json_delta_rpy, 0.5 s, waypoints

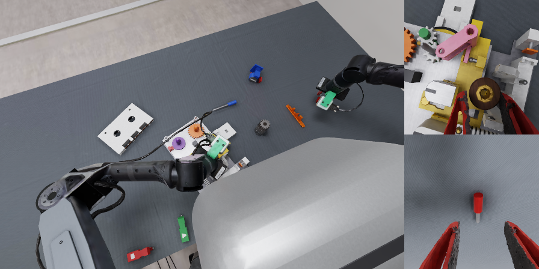R 387 -586 64, 15 -22 -96, 83 56 0, 37. L 310 -27 135, 24 -43 -87, -88 -47 -1, 25. Camera 169 76 773, 34 -15 -93, -40 -91 0

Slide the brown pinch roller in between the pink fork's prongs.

{"right": {"position": {"x": -0.3, "y": -0.1, "z": 0.0}, "grip": 0.38}, "left": {"position": {"x": 37.5, "y": -12.9, "z": -35.6}, "rotation": {"roll": 0.0, "pitch": -0.3, "yaw": 5.7}, "grip": 0.00}}
